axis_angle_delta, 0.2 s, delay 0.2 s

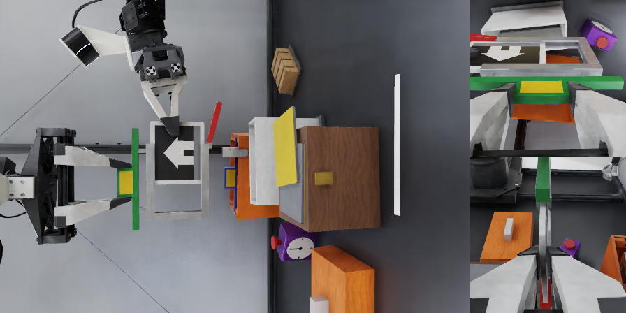R 169 -30 230, 3 98 -19, 100 -2 5, 4. L 166 50 303, 3 0 -100, 1 100 0, 40. Camera -297 11 227, 98 1 -17, -17 0 -98

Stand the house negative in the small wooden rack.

right position: 0.1 -7.3 -0.2; rotation: -0.33 0.72 -0.61 0.7; gripper: 0.0
left position: 0.1 0.1 0.0; rotation: 0.91 0.19 0.36 0.3; gripper: 0.0
